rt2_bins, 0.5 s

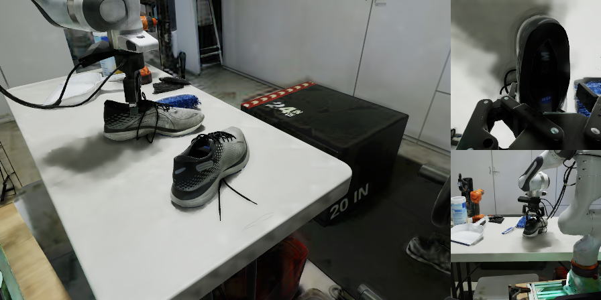R 504 159 80, -4 1 -100, 59 80 -1, 89. Camera 136 -601 449, 57 61 -54, 72 -69 -3

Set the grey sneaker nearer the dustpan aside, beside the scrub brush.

0 128 128 119 128 128 128 0
